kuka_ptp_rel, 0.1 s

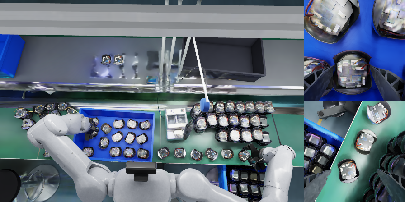R joints -19 25 -5 -83 -10 -59 55, 142 -600 135, 5 16 -99, 90 43 12, 82. L joints 144 53 -77 -105 -49 -2 -16, 288 386 25, 0 -1 -100, -100 4 0, 65. Camera 71 -45 1254, 35 2 -94, 2 -100 -1

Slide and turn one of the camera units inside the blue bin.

R: PTP_REL {A1 -2.83, A2 -0.89, A3 0.74, A4 0.66, A5 -2.83, A6 -0.05, A7 -3.72}
L: PTP_REL {A1 0.54, A2 0.05, A3 -0.50, A4 1.36, A5 -0.21, A6 -0.54, A7 -0.82}
L: GRIP(50.2)
